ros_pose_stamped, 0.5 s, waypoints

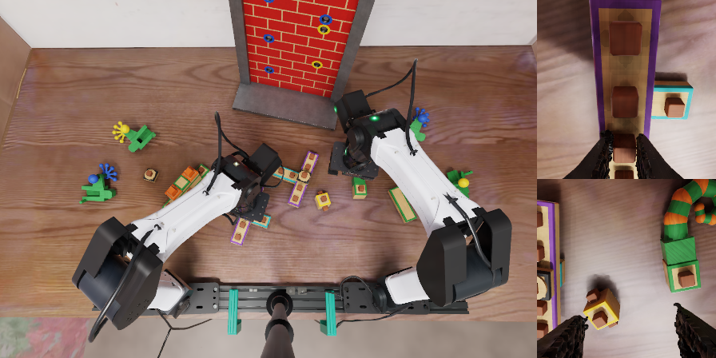R 291 -162 120, 8 0 -100, -20 -98 -1, 53. L 205 81 74, 2 -1 -100, -34 -94 0, 13. Camera 0 21 873, 34 1 -94, 0 -100 -1
right_pose: {position: {x: 0.2906, y: -0.1617, z: 0.1201}, orientation: {x: -0.994, y: 0.103, z: -0.038, w: 0.002}}
right_gripper: {position: 0.0532}
left_pose: {position: {x: 0.2048, y: 0.0809, z: 0.0739}, orientation: {x: 0.985, y: -0.171, z: 0.011, w: 0.003}}
left_gripper: {position: 0.0129}

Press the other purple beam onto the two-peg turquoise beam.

right_gripper: {position: 0.0537}
left_pose: {position: {x: 0.2081, y: 0.0713, z: 0.0686}, orientation: {x: 0.985, y: -0.174, z: 0.011, w: 0.017}}
left_gripper: {position: 0.0000}
